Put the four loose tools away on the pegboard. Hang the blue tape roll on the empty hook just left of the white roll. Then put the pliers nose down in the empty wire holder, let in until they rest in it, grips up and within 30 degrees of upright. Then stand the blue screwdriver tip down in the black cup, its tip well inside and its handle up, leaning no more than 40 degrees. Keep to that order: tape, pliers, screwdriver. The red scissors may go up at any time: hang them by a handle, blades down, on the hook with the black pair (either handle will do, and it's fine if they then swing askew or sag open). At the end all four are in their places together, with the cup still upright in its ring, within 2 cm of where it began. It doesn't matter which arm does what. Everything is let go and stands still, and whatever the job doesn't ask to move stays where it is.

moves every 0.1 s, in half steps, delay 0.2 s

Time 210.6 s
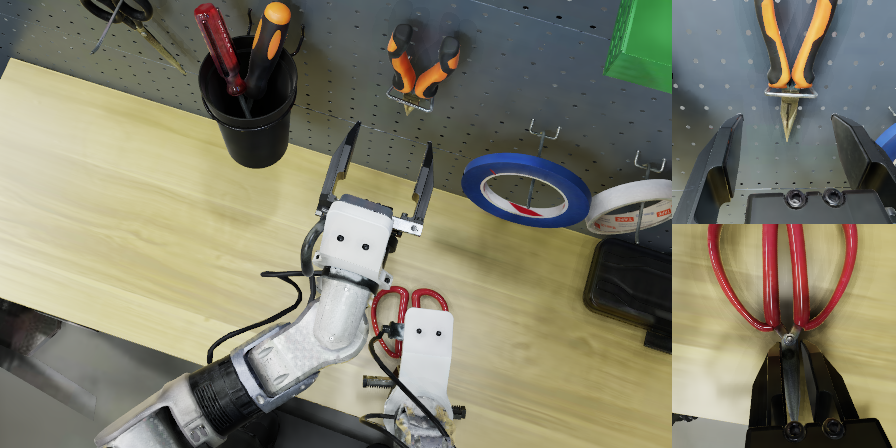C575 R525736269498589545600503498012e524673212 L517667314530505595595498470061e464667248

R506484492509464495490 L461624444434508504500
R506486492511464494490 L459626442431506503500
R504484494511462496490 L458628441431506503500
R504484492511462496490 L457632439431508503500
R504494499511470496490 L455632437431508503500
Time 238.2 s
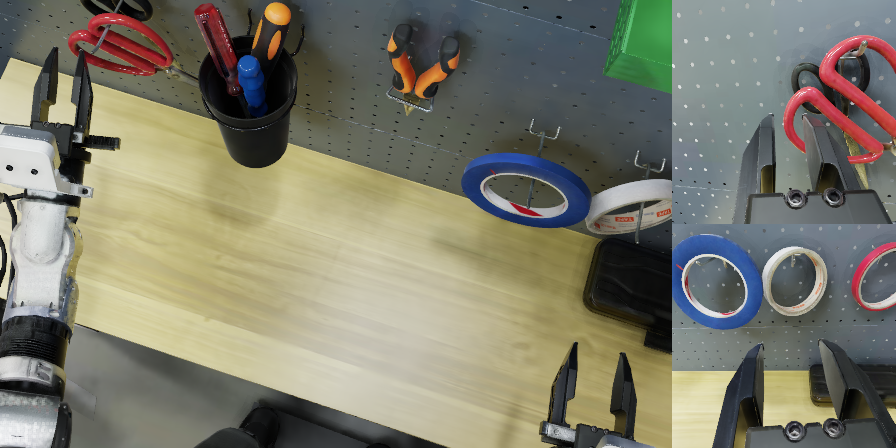C575 R562675270523511597597500477037e532667185 L444666338510480597599511492019e439665250

L492500441
L492498441
L490500440
L493498462
L497496484
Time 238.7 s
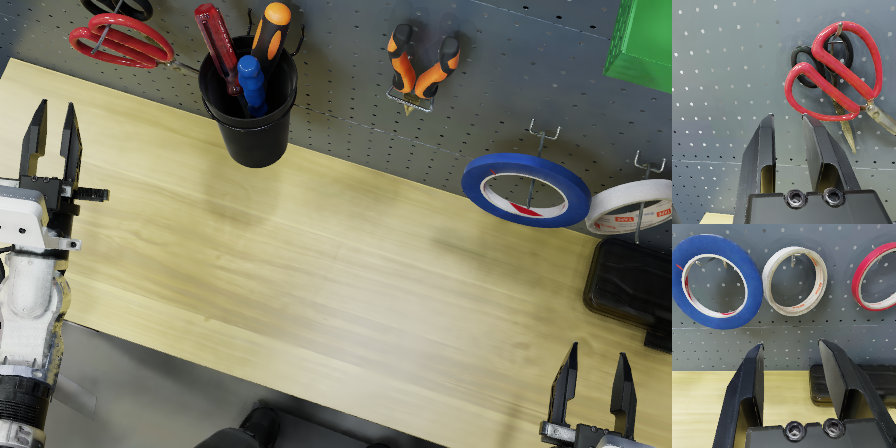C575 R562675270523511597597500477037e532667185 L441668324511481598599512491019e435668239

L496498495
L494502496
L494504496
L495504498
L496502499
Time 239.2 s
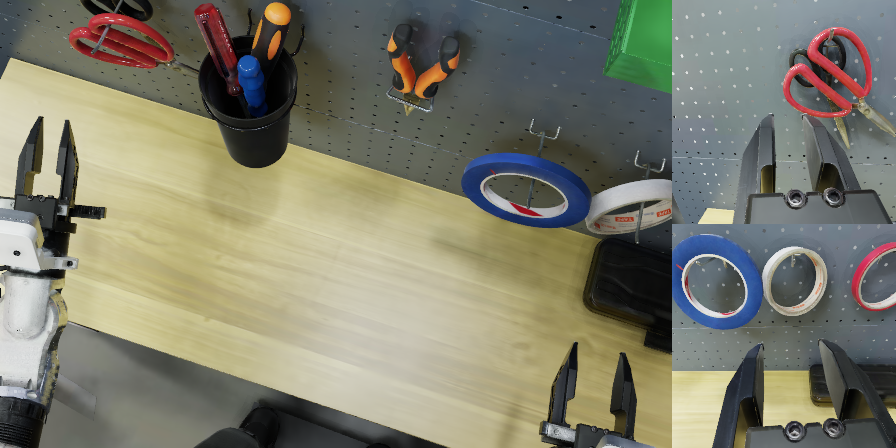C575 R562675270523511597597500477037e532667185 L441668322511480597599511491019e434668235

L496502499
L497502499
hold
hold
hold
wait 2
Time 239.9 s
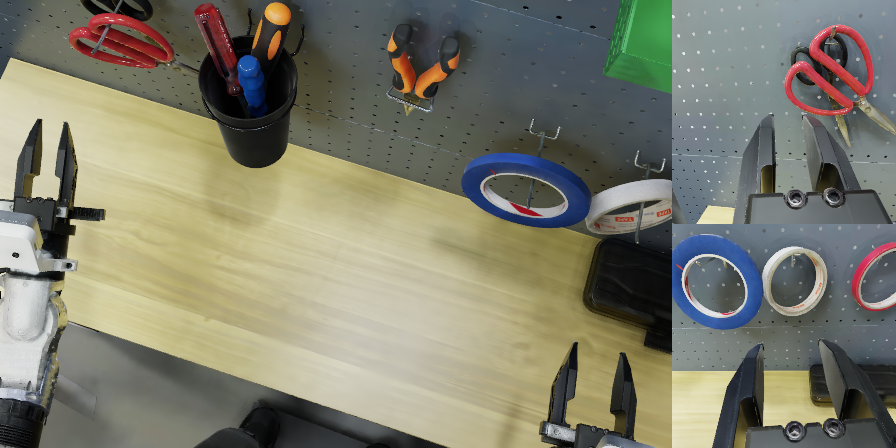C575 R562675270523511597597500477037e532667185 L441668322510480597599511492019e434668235

hold
hold
hold
hold
hold
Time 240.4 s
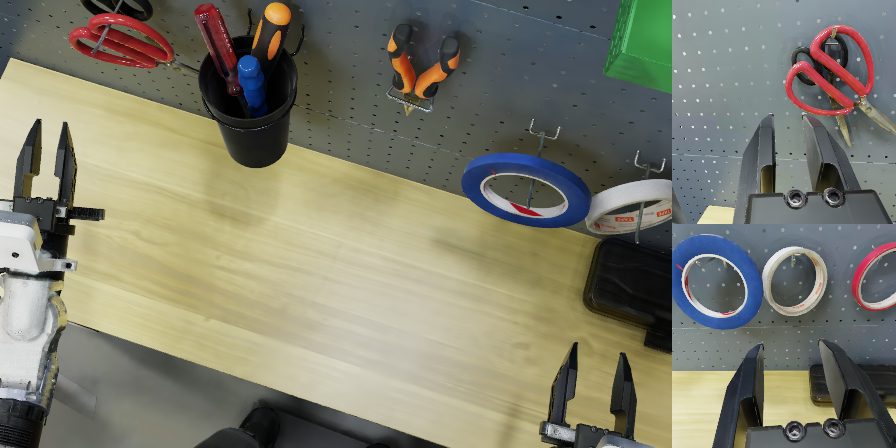C575 R562675270523511597597500477037e532667185 L441668322510480597599511492019e434668235

hold
hold
hold
hold
hold
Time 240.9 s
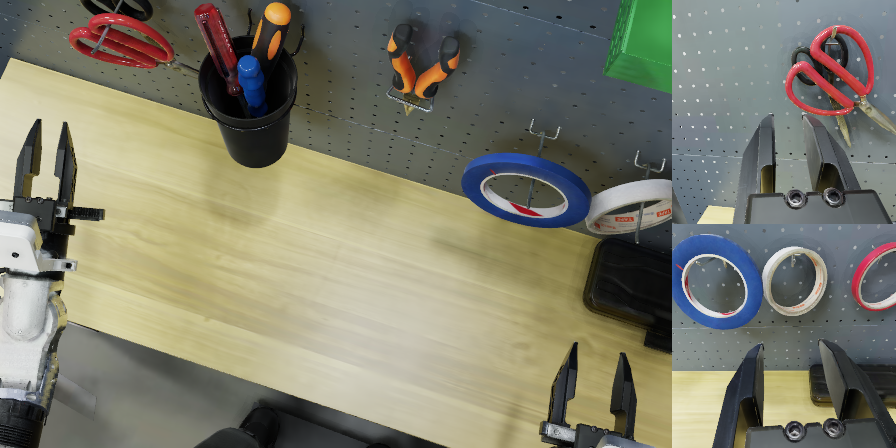C575 R562675270523511597597500477037e532667185 L441668322510480597599511492019e434668235

done
